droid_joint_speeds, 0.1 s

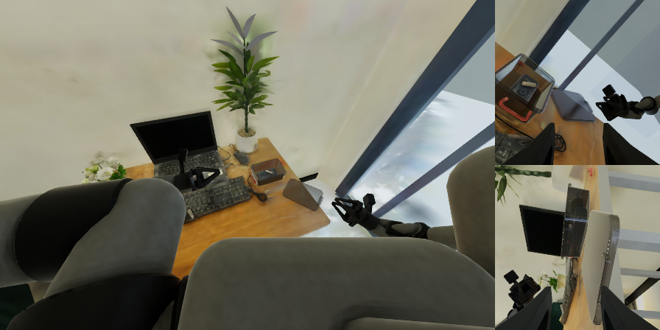R joints -32 73 -85 -76 125 8 -77, 369 -303 35, 69 72 -3, 8 -11 -99, 34. L joints 1 97 -31 -126 92 -12 -54, 414 170 171, 39 -92 -1, -71 -30 64, 33. Torso joints 558. Base. Camera 64 58 569, 70 0 -72, 0 -100 0

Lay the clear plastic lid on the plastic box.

[0.53, 0.09, 0.72, -0.32, 0.04, 0.05, 0.16, 0.61, 0.00, 0.00, 0.00, 0.00, 0.00, 0.00, 0.00, 0.61, 0.000, 0.000, 0.000, 0.00]
